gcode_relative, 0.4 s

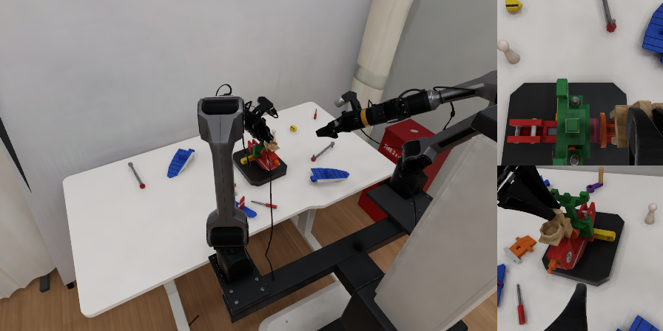R 225 -149 246, 68 43 -60, 40 -90 -19, 81. L 331 9 195, 5 -66 -75, -100 -6 -2, 9. Camera -392 449 840, 66 -33 -68, -45 -89 0

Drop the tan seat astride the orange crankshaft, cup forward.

T1 G91 G1 X0.0 Y0.0 Z0.0 A0.0 B0.0 C0.0 S79.6
T2 G91 G1 X-0.3 Y-0.4 Z-2.5 A0.0 B0.0 C0.0 S0.0
